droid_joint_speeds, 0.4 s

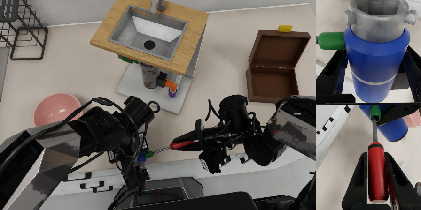R joints 31 117 -19 -57 48 -81, 224 -62 117, 6 91 -41, 66 27 70, 18. L joints -49 119 -71 34 -6 122, 223 64 90, 0 -17 -99, -17 97 -16, 56. Camera 54 20 763, 41 -6 -91, -14 -99 0

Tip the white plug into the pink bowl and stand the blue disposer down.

[0.00, 0.00, 0.00, 0.00, 0.00, 0.00, 0.97, 0.00, 0.00, 0.00, 0.00, 0.00, 0.00, 0.57]
